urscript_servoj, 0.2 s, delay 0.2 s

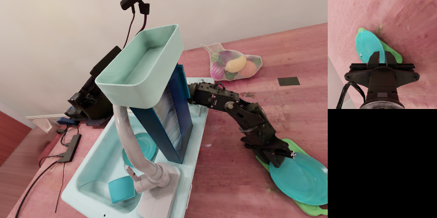R joints -14 62 -50 -22 43 -54, 551 -183 24, 50 -39 -77, -60 49 -64, 14. Camera 440 -325 378, -32 62 -72, 94 15 -29
servoj([-0.2493, 1.0886, -0.8708, -0.3793, 0.7434, -0.9370])
rq_move(190)

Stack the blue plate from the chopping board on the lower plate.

servoj([-0.2493, 1.0912, -0.8740, -0.3801, 0.7542, -0.9413])
rq_move(248)
